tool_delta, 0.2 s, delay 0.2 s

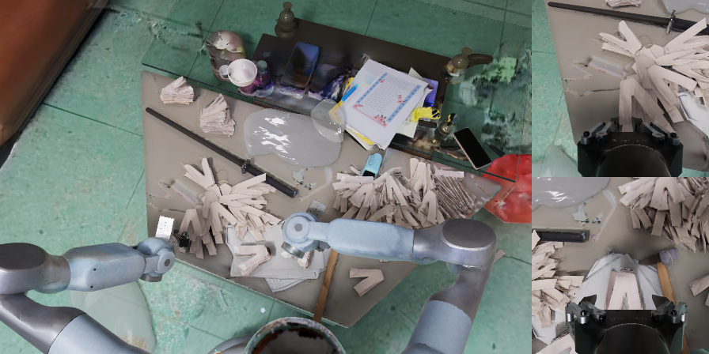R 121 1272 383, 10 97 24, 87 4 -50, 92. L -260 1321 413, 4 87 48, 97 7 -22, 22. Camera 1409, 0 91 42, 100 0 0

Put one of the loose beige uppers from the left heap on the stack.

R500500500500500500501 L501500492500500500483
